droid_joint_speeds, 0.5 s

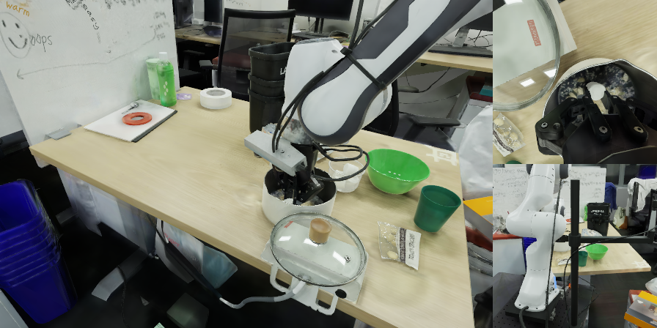R joints 5 34 6 -116 -2 148 103, 578 110 36, -4 3 -100, 100 -3 -4, 25. Camera 255 516 465, 65 -53 -54, -62 -79 4

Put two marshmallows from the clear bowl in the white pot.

[-0.02, -0.01, 0.01, -0.01, 0.00, 0.02, -0.01, 0.51]
